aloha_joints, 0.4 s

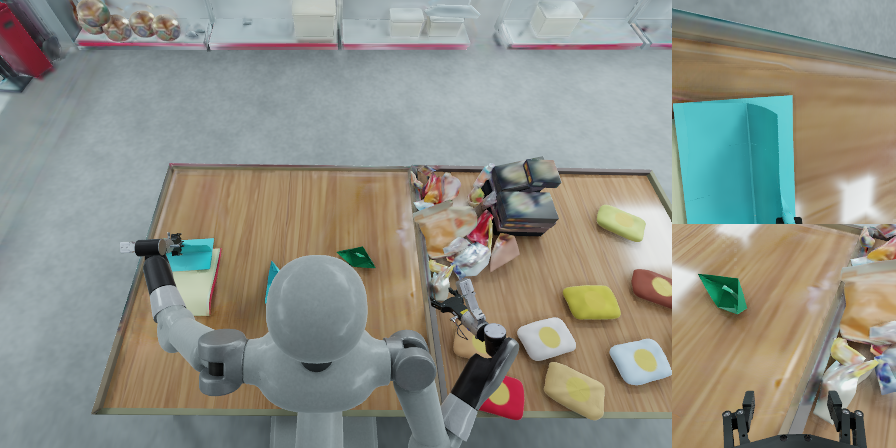R joints -42 17 60 -119 10 27 71, 253 -432 225, 74 31 -59, 39 -92 0, 69. L joints -36 44 3 -40 -125 27 53, 527 583 109, 49 3 -87, 87 4 49, 8. Camera -138 -32 1418, 50 -2 -87, -2 -100 1
[-0.629, 0.766, 0.050, -0.702, -2.178, 0.469, 0.925, 0.12, -0.730, 0.300, 1.043, -2.072, 0.182, 0.470, 1.231, 1.00]

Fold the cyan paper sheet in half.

[-0.663, 0.750, 0.073, -0.640, -2.152, 0.481, 0.876, 0.00, -0.730, 0.300, 1.043, -2.072, 0.182, 0.470, 1.231, 1.00]
